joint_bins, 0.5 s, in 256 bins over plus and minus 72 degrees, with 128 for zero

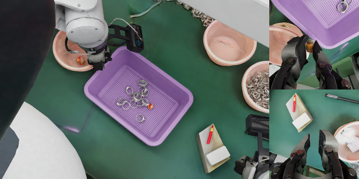R joints 73 -36 -100 -123 15 3 17, 362 -326 179, 36 21 -91, 50 -86 0, 17. L joints 7 -51 7 -107 10 26 -72, 344 120 127, 2 -3 -100, -69 -73 1, 7. Camera 128 -173 949, 25 20 -95, 63 -78 0

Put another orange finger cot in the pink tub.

128 128 128 128 128 128 128 37 131 150 135 137 140 82 146 0
